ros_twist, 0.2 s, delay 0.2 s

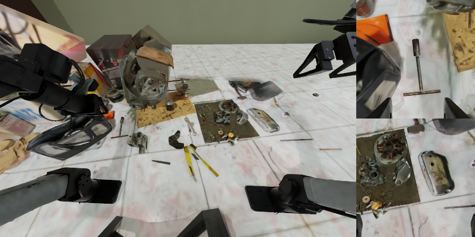R 279 -375 315, 48 1 -88, 0 -100 -1, 98. L 250 337 172, 46 5 -89, 12 -99 0, 47. Camera -13 4 464, 62 4 -78, 4 -100 -2

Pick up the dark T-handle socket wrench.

right_twist: {linear: {x: 0.000, y: 0.000, z: 0.000}, angular: {x: 0.00, y: 0.00, z: 0.00}}
right_gripper: {position: 0.098}
left_twist: {linear: {x: -0.004, y: -0.014, z: -0.107}, angular: {x: 0.03, y: -0.02, z: 0.05}}
left_gripper: {position: 0.037}
